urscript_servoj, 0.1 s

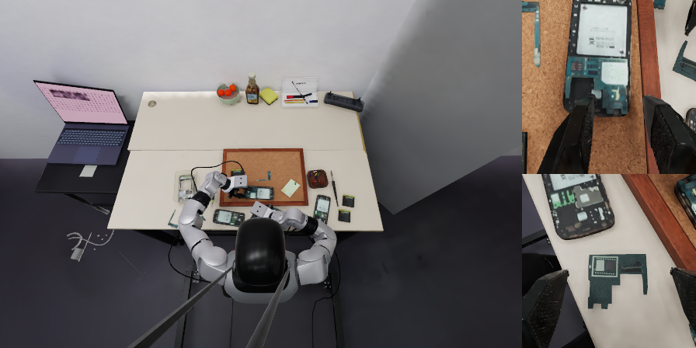R joints -43 -32 40 -32 67 75 -17, 217 23 45, 27 59 -76, 90 -43 -1, 77. L joints -65 47 -59 28 -28 13 -68, 321 79 55, -3 -64 -77, -100 0 4, 35. Camera -46 -2 1002, 44 1 -90, 1 -100 -1
servoj([-0.7529, -0.5624, 0.7041, -0.5667, 1.1741, 1.3094, -0.3045]) # right
rq_move(14) # right
servoj([-1.1428, 0.8259, -1.0280, 0.4901, -0.4913, 0.2198, -1.1887]) # left
rq_move(147) # left

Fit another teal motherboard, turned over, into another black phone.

rq_move(10) # right
servoj([-1.1505, 0.8205, -1.0215, 0.5051, -0.4988, 0.2106, -1.1982]) # left
rq_move(144) # left
